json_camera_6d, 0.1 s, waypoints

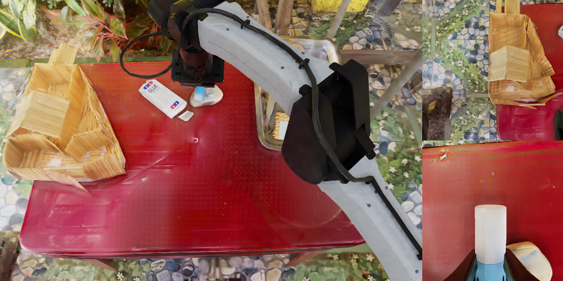R -25 -131 667, 1 18 98, 100 4 -1, 21. L -364 -88 324, -3 -2 100, 100 -3 2, 98. Camera 568, 0 -45 -89
{"right": {"position": [-0.025, -0.131, 0.667], "rotation": [0.041, -0.982, 0.184, 0.999, 0.040, -0.013], "gripper": 0.021}, "left": {"position": [-0.364, -0.088, 0.324], "rotation": [-0.025, -0.999, -0.023, 0.999, -0.026, 0.025], "gripper": 0.098}}

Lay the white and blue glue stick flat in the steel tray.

{"right": {"position": [-0.024, -0.147, 0.636], "rotation": [0.043, -0.985, 0.168, 0.999, 0.043, -0.003], "gripper": 0.010}, "left": {"position": [-0.364, -0.088, 0.324], "rotation": [-0.025, -0.999, -0.023, 0.999, -0.026, 0.024], "gripper": 0.098}}
